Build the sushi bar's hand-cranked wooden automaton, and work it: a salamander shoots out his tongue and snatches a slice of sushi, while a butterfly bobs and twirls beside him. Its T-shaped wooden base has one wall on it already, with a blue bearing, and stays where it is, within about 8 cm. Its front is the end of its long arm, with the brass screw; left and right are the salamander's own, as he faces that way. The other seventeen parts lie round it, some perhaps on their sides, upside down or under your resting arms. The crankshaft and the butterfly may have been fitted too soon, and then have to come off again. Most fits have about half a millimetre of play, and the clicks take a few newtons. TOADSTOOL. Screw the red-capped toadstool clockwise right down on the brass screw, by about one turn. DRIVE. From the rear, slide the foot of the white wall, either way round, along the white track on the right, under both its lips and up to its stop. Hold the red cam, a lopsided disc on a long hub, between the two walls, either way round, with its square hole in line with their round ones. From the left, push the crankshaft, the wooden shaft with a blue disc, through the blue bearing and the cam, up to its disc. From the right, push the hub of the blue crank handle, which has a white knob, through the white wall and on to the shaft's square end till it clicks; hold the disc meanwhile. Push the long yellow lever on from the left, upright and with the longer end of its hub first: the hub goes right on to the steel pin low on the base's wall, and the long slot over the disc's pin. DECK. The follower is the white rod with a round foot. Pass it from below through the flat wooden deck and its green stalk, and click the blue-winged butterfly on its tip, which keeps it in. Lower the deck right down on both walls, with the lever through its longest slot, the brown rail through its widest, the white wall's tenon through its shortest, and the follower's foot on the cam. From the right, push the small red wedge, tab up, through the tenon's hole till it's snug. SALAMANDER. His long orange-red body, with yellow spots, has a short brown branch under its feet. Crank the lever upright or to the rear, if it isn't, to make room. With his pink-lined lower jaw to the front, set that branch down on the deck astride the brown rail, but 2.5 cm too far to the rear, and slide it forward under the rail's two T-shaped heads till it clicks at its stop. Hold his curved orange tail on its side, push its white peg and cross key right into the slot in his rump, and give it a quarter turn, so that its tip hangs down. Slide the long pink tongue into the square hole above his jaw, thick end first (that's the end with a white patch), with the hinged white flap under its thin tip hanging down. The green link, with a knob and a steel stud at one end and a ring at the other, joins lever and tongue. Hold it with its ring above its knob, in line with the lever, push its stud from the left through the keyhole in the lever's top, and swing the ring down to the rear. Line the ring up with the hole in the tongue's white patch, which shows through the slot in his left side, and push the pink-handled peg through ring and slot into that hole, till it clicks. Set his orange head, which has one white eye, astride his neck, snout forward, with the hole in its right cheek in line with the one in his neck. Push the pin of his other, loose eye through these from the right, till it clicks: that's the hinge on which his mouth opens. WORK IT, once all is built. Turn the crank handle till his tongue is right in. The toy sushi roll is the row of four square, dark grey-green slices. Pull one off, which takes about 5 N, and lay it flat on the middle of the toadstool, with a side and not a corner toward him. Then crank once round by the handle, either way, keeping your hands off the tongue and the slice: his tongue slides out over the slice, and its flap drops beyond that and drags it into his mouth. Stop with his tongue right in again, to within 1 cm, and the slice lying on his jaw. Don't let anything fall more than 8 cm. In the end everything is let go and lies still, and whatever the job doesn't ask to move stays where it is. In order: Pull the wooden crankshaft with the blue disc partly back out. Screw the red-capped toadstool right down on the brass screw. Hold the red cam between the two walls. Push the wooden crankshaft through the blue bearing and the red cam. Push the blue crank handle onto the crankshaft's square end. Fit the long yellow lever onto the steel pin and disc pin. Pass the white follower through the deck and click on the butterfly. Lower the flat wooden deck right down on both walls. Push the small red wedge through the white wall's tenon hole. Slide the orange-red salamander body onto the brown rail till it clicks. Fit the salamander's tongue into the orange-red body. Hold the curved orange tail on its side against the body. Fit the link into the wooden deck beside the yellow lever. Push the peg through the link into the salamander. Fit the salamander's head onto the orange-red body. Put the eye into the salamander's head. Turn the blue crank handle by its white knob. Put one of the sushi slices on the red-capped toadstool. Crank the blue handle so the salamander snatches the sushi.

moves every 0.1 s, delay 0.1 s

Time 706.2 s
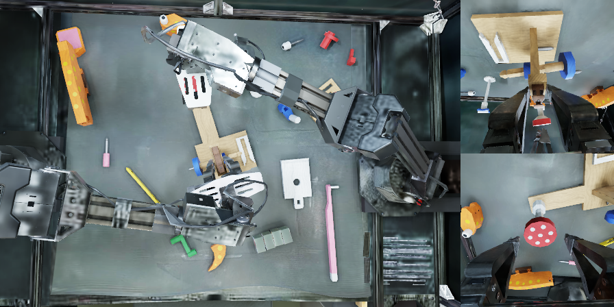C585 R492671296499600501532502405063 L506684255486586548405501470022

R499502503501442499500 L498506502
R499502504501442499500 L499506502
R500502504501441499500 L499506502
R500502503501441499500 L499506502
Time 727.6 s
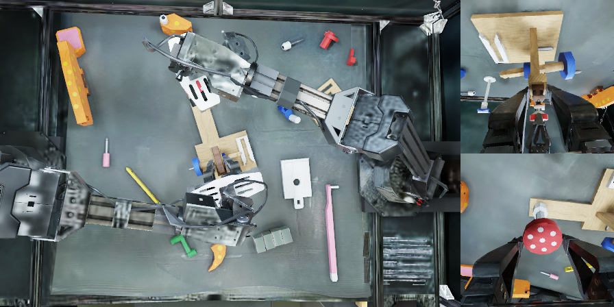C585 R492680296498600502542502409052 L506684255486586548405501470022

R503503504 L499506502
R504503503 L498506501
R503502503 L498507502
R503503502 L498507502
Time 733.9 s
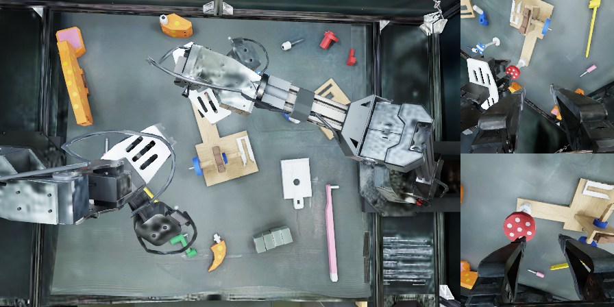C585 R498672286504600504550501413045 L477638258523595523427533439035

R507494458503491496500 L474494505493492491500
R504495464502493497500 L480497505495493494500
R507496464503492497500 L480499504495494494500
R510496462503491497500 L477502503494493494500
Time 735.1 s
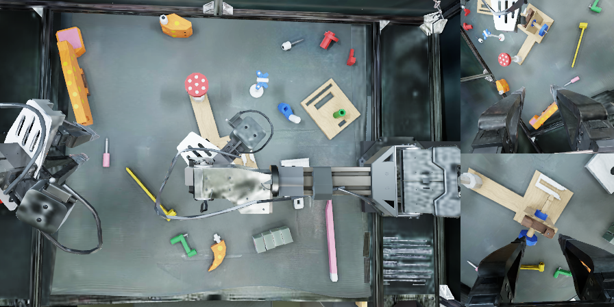C585 R508672252513598517574502433045 L455630258548587513450539422035

R523502464505489496500 L502510502499498502500
R518502469504491497500 L502510502499498502500
R520503471504491497500 L502509502499498502500
R524503472505490498500 L502509503499498502500
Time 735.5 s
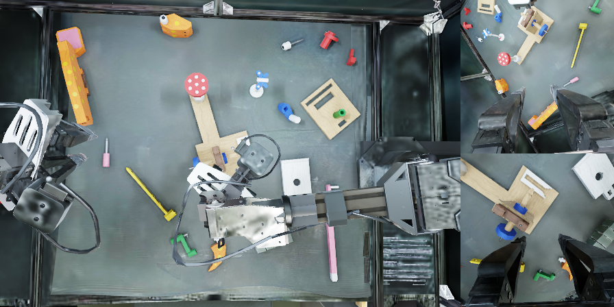C585 R514673241514596523582501443045 L455630258548587513451538422035

R528506468506488497500 L502508502499498502500
R522504473505490498500 L502506501
R524506476505490498500 L501503500
R528508478506489498500
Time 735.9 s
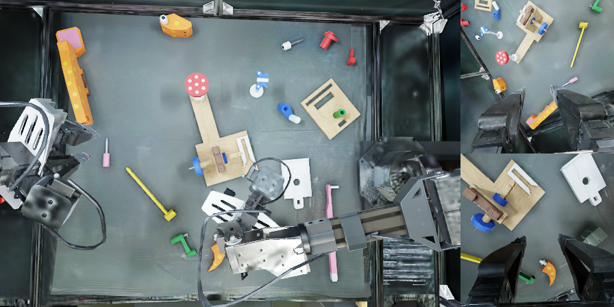C585 R522675233514594530589502454045 L455632258546588513451537421035

R533510475506487497500
R524507479505490498500
R525509483505490498500
R530512484506489498500
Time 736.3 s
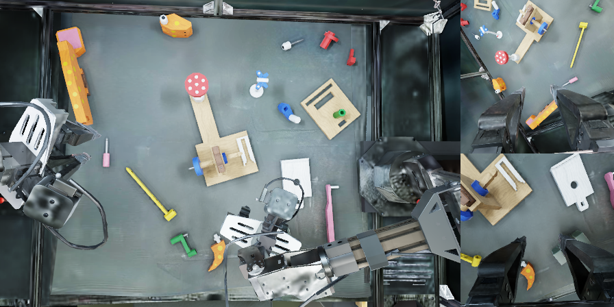C585 R530678226511592537594502466045 L455632258546588513451537421035

R534515482506487498500
R537517481506484498500
R539519486507484498500
R537518490507485498500
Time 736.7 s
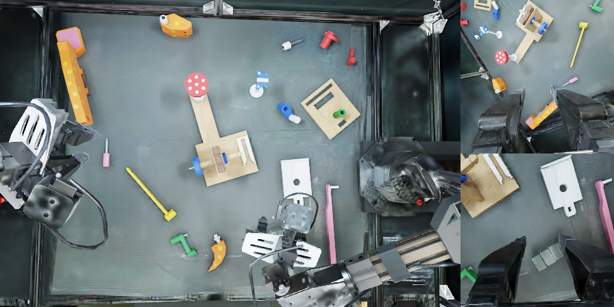C585 R542683220506590544598502482045 L455632258546588513452537421035

R537519493506485498500
R535519497506485498500
R531517499506487499500
R523513500505490499500
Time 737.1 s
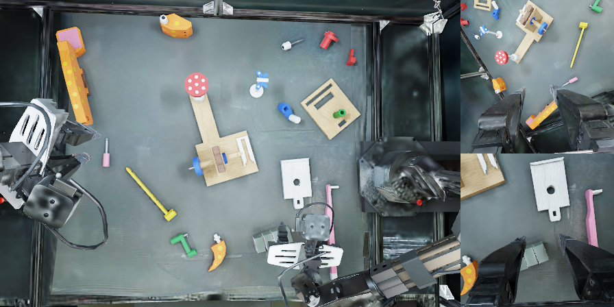C585 R553689219499587550600501499045 L455632258546588513452537421035

R517514504504493499500
R513515507503495499500
R512514508503496499500
R510512507502497500500
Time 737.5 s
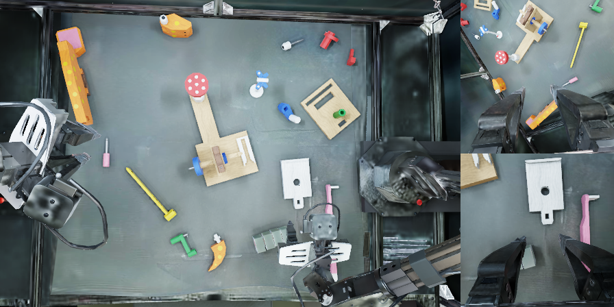C585 R556693220497586551600500506045 L455632258546588513452537421035

R509511505502497500500
R509510505503497499500
R509510505503497499500
R509510505502497499500
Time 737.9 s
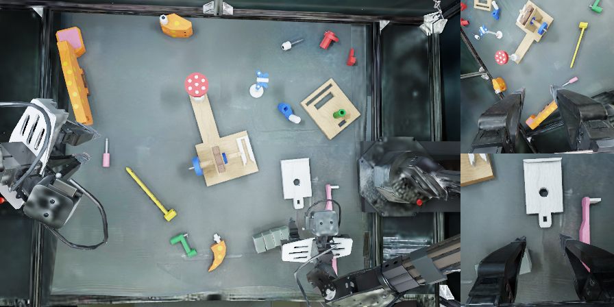C585 R558695221495585552600501508045 L455632258546588513452537421035

R509510505502498499500
R507507504
R506505503503499499500
R506504502
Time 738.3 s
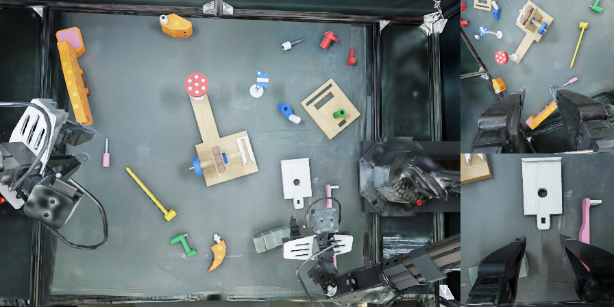C585 R558696222494585552600501509045 L455632258546588513452537421035

R506504502
R506504502
R506504502
R505504502
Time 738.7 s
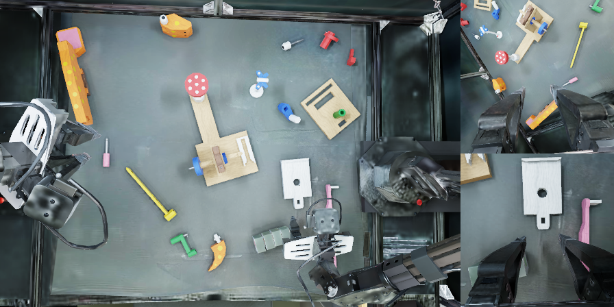C585 R559697222494585552600501510045 L455632258546588513452537421035

R504503502
R502502502
hold
hold
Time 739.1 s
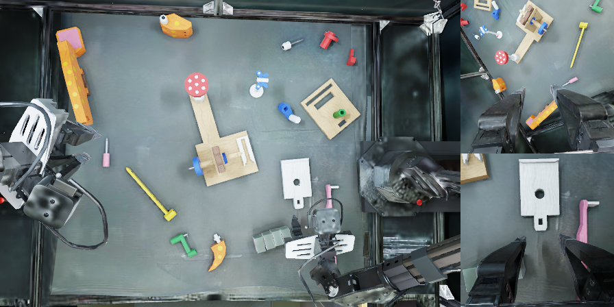C585 R560697222495584554599500510045 L455632258546588513452537421035

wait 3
R500476505498505504500
R500453511496511507500
R503437516494515510500
R504433519492517511500
R509435520492516511500
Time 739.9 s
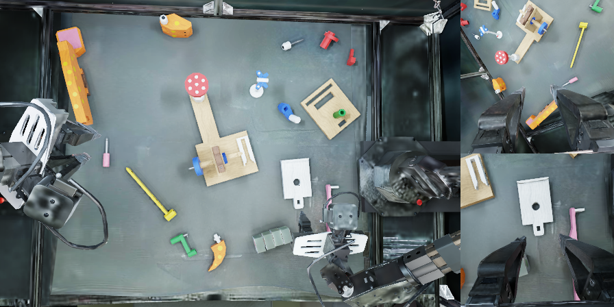C585 R562680227495586551600508496045 L455632258546588513452537421035

R514438521492516511500
R514450518493513509500
R512461515494510507500
R506478508496506504500
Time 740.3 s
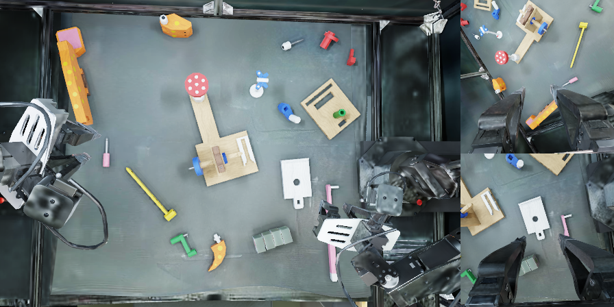C585 R567663234494589546597517480045 L455632258546588513452537421035

R500488502497503502500
R497494500
R496496499
R496496499
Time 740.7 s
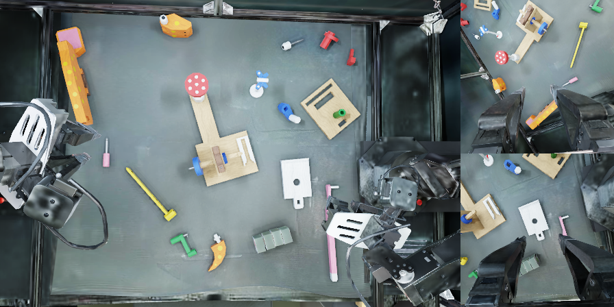C585 R568661235494589545596517478045 L455632258546588513452537421035

R496496499
R497497500
R498498500
hold
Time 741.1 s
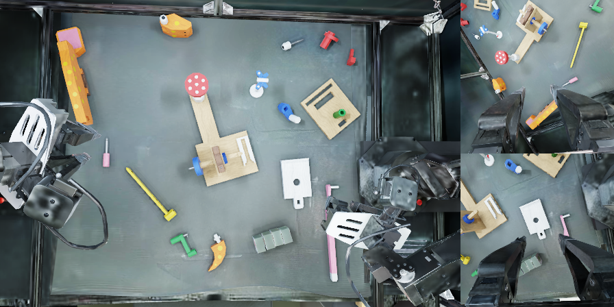C585 R567660235494590544596518477045 L455632258546588513452537421035

hold
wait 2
R498512498501498499500
R496525495502495497500
R496534494504493495500
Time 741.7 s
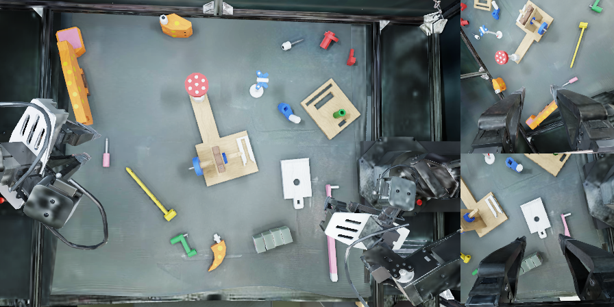C585 R566662234493590543596518479045 L455632258546588513452537421035

R497537494504492494500
R497538493504491495500
R498538493504491495500
R498538493505491495500
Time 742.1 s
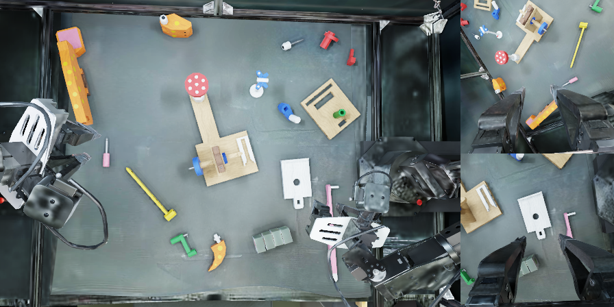C585 R564674231493589545598514487045 L455632258546588513452537421035

R498537493505491495500
R499537494504492494500
R499537494504492494500
R499537494504492495500
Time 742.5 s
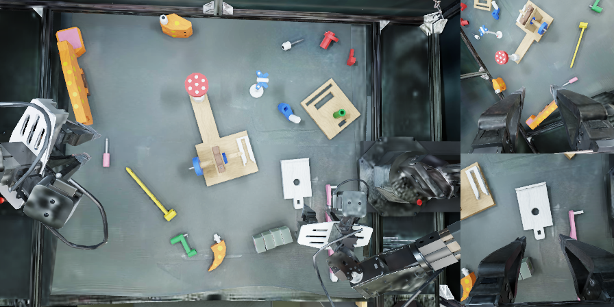C585 R562686229494587548600509496044 L455632258546588513452537421035

R499537494504491495500
R499537494504491495500
R499537494504491495500
R501535501504493496500
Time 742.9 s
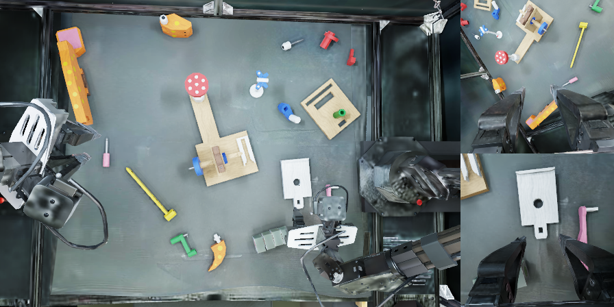C585 R559698226493586550600504506044 L455632258546588513452537421035

R503532508503495497500
R505526511502498498500
R504520512
R505512511502501499460
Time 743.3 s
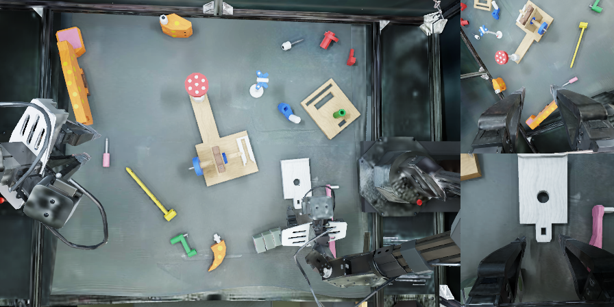C585 R559707228492586551599502511044 L455632258546588513452537421035

R506506508502501499460
R506504506502501499471
R506503504501500499479
R506503505501500499479
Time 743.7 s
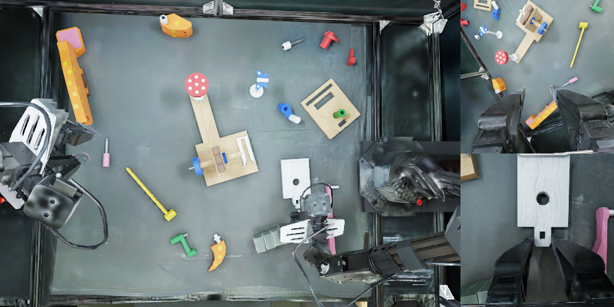C585 R558708228492585551599503511022 L455632258546588513452537421035

R506503505502501499479
R506491505
R506480504
R504470503
R502466501
R500476499
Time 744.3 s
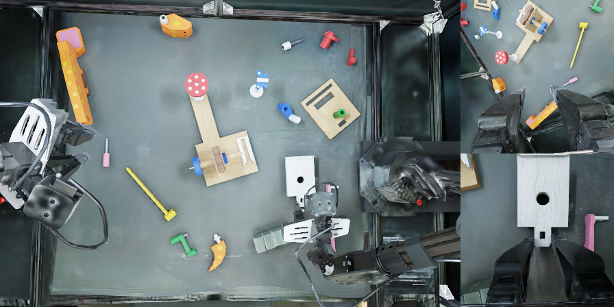C585 R560701230494584553599501511022 L455632258546588513452537421035

R500488498
R500495498
R499496498
R499496498
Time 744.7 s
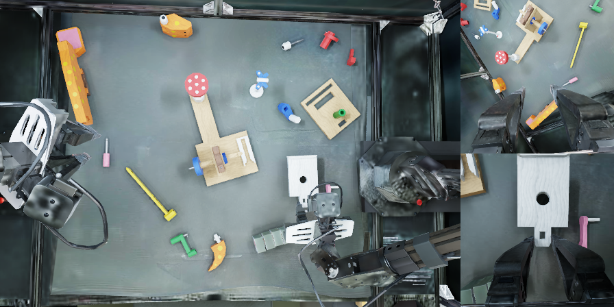C585 R560699230494584553600501510022 L455632258546588513452537421035

R499496498
R500498499
hold
hold
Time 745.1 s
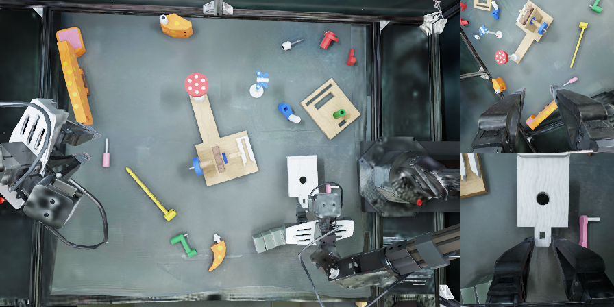C585 R560698230493585553599501510022 L455632258546588513452537421035

hold
R503494495493505499490
R506489490487511497490
R506485486484514497490
R506484485482515497490
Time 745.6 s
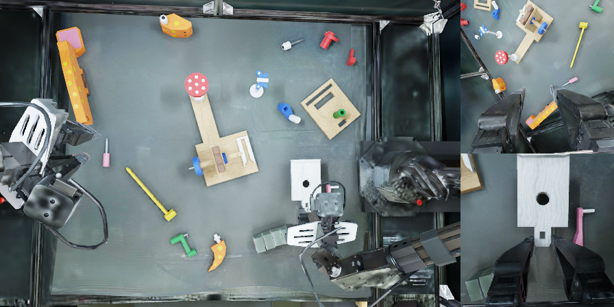C585 R562695226500590543600499501022 L455632258546588513452537421035

R506482482481513497490
R505481480480512497490
R503481478479511497490
R501480477479511497490
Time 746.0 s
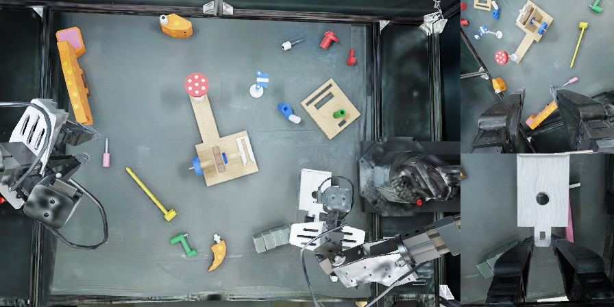C585 R564688219509598519599494488022 L455632258546588513452537421035

R500479476478510498490
R498477475478508499490
R496476474477507501490
R495475474477507501490
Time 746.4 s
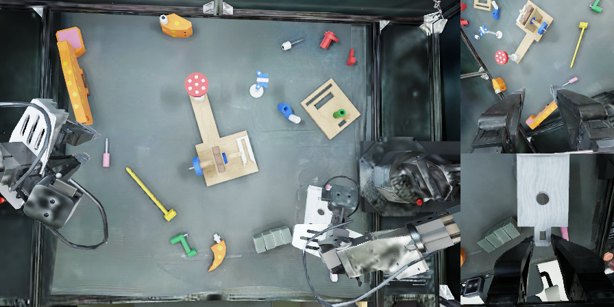C585 R564681211512599492597487482022 L455632258546588513452537421035

R492474475477507503490
R490473475477507503490
R488472476477506505490
R486472477477506506490
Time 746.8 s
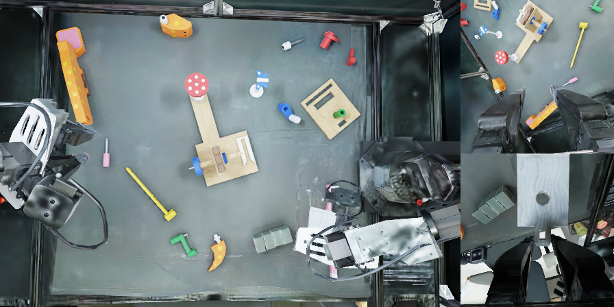C585 R563672202508594466597485480022 L455632258546588513451537421035

R484472479477507507490
R483473481477507507490
R481475485478508508490
R480478487479509508490
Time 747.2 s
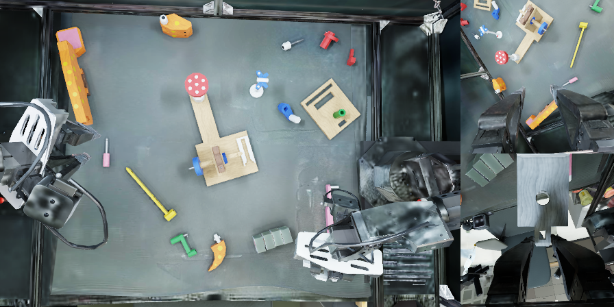C585 R557661195496581441597488478022 L455632258546588513451537421035

R476480491480510509490
R474482494481511509490
R471486501482514509490
R468490506483516509490
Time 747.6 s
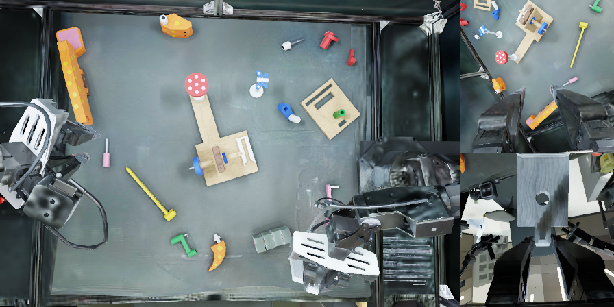C585 R549654192480564426595495470022 L455632258546588513451537421035

R467497513486519509490
R466503518488521508490
R466509525491523506490
R467512530492523505490
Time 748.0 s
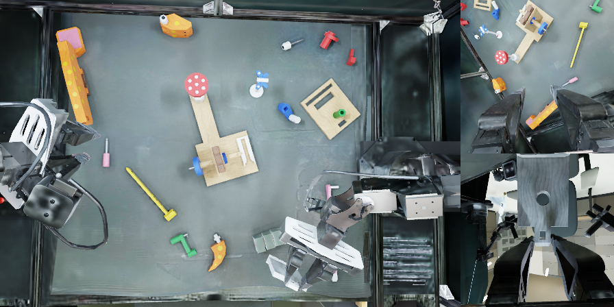C585 R538653197457550425587501450022 L455632258546588513451537421035

R478511522495516502490
R481515525496516500490
R481520529497518500490
R483519528498517500490
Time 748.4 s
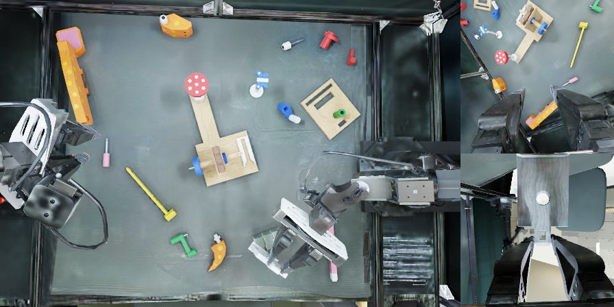C585 R531656205440544433576503435022 L455632258546588513451537421035

R486522531499517498490
R488526533499518497490
R489526533499517497490
R493527532500516497490
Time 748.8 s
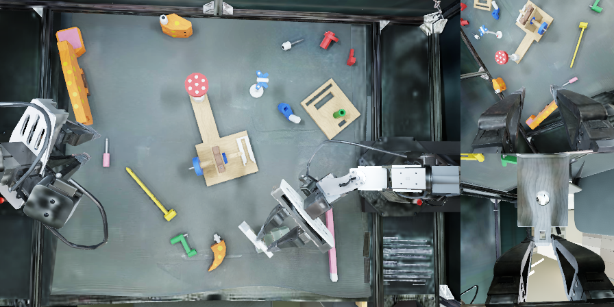C585 R526662215429544445562504422022 L455632258546588513451537421035

R496529528500514496490
R498527525500512495490
R498525521500511495490
R499521517500508496490
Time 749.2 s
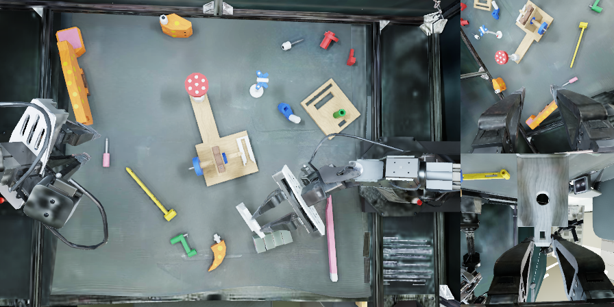C585 R525668223423546456552505415022 L455632258546588513451537421035

R500520512499506496490
R501520509499504497490
R501519506499503497490
R501518505499503497490
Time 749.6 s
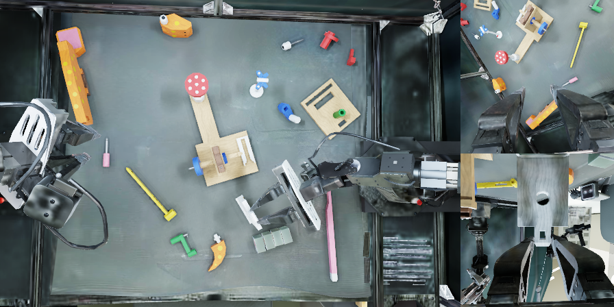C585 R525672225422547459549505413022 L455632258546588513451537421035

R501517505499503497490
R502517505499503497490
R502516504499502497490
R502513503499502497490
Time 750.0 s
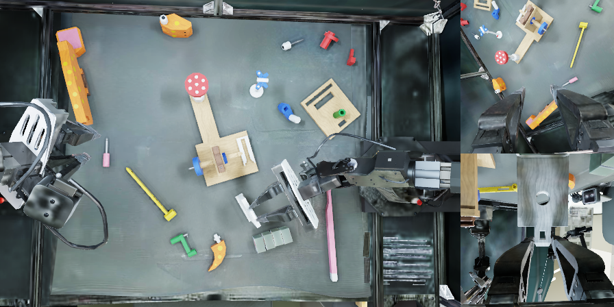C585 R525675226421547460548505412022 L455632258546588513451537421035

R502510503499502497490
R502509503
R502509503
R503509502
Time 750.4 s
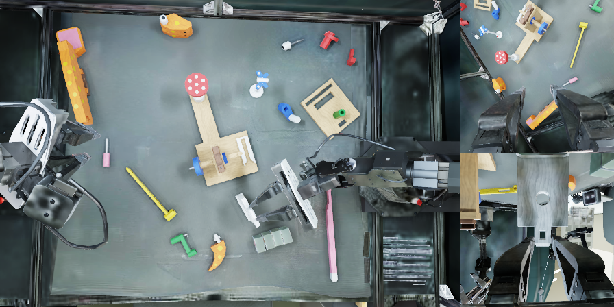C585 R525676226421547460547505412022 L455632258546588513451537421035

R502507503
R501504502
R500502502
hold
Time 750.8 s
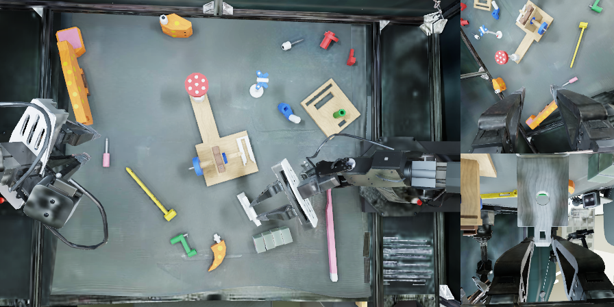C585 R525678226422549461547504412022 L455632258546588513451537421035

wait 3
R499504500
R499507500500498500490
R499508500
R499507500
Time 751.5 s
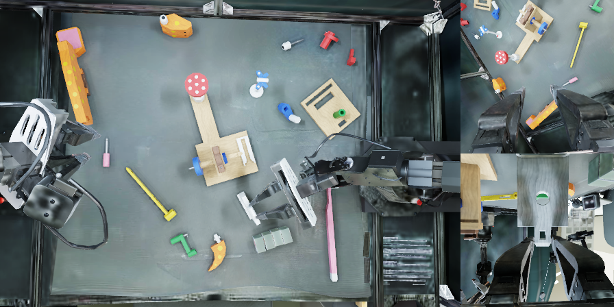C585 R525680227423549460547504412022 L455632258546588513451537421035

R499504500499499500517
R500501499499499500517
R500500499500499500514
hold
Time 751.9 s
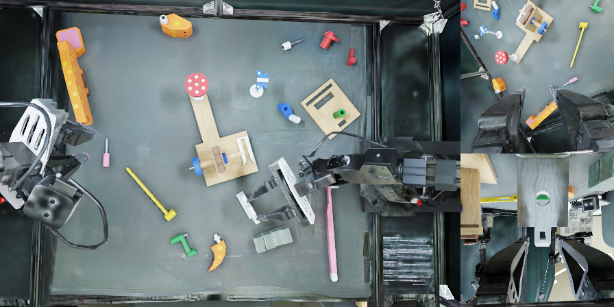C585 R525681227423549459548504413037 L455632258546588513451537421035

hold
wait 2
R507495504
R512492507
R514488508
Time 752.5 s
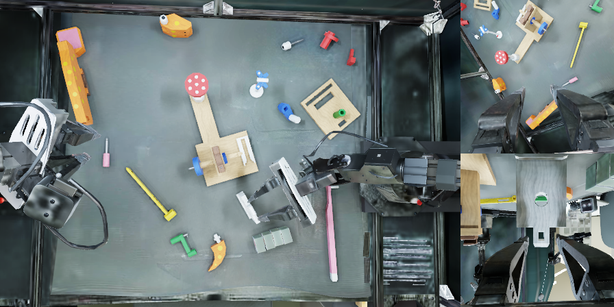C585 R527680228423550459549503413037 L455632258546588513451537421035

R510491505
R509493503
R509494504
R508493504
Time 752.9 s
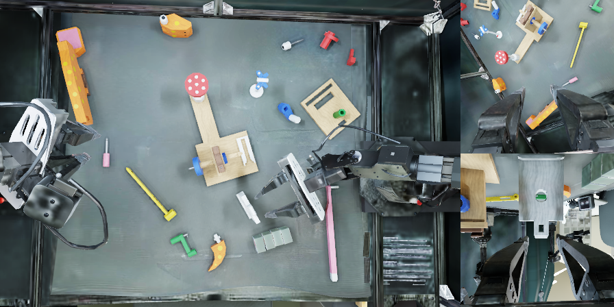C585 R530678229423549459549503413037 L455632258546588513451537421035

R507494504
R507494503
R508495503
R507494504
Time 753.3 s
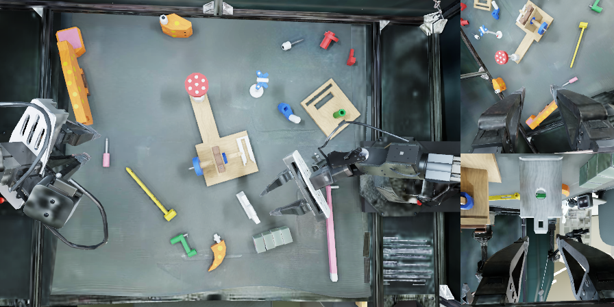C585 R532676231423549459549503413037 L455632258546588513451537421035

R504496503
R502497501
hold
hold
